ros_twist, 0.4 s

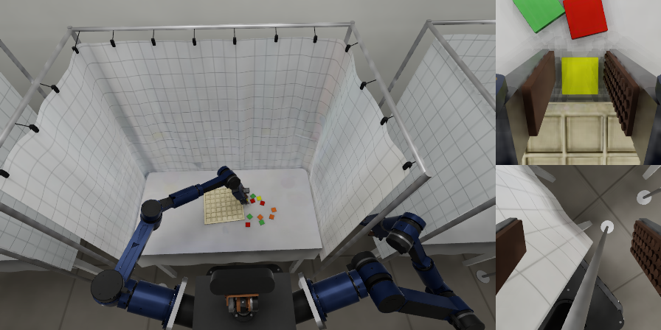R 234 -501 303, 28 1 -96, -64 -74 -20, 63. L 519 -23 20, 2 -32 -95, -100 -8 0, 31. Camera -118 -6 1337, 55 -2 -83, -4 -100 0

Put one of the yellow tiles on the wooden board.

right_twist: {linear: {x: 0.000, y: 0.000, z: 0.000}, angular: {x: 0.00, y: 0.00, z: 0.00}}
right_gripper: {position: 0.063}
left_twist: {linear: {x: 0.001, y: 0.001, z: -0.007}, angular: {x: 0.00, y: 0.00, z: 0.00}}
left_gripper: {position: 0.016}
